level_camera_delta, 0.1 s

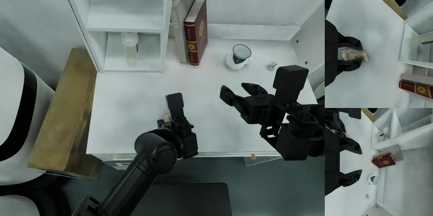R 254 490 296, -13 57 81, 99 -1 17, 61. L 63 705 256, -12 83 55, 97 -1 23, 31. Camera 719, 6 91 40, 100 -6 0

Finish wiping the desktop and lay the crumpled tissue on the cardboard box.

R500500500500500500501 L486501498500499501480
